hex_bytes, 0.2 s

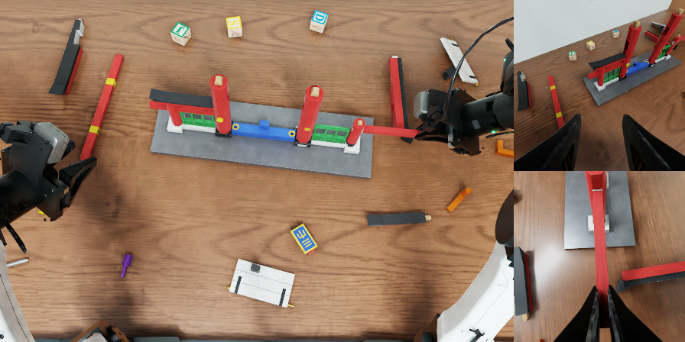R 309 788 352, -60 79 8, 12 -1 99, 10. L -253 666 259, 52 50 70, 80 0 -60, 44. Camera 885, 1 94 33, 100 -1 0

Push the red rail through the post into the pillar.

8197F48038107F5807E8F800800800800800800853
